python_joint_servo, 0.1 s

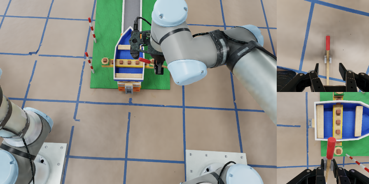R joints 111 -98 113 -112 -94 -70, 385 -101 245, 14 0 -99, 99 1 14, 23. L joints -18 -81 -139 -49 90 148, 228 647 71, 0 0 -100, -97 -23 0, 53. Camera -4 -44 900, 39 1 -92, 5 -100 1
right.servo_j([1.937, -1.714, 1.970, -1.963, -1.636, -1.226])
right.gripper.move(0.023)
left.servo_j([-0.312, -1.420, -2.434, -0.852, 1.571, 2.587])
left.gripper.move(0.053)

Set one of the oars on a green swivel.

right.servo_j([1.946, -1.707, 1.970, -1.972, -1.638, -1.220])
right.gripper.move(0.000)
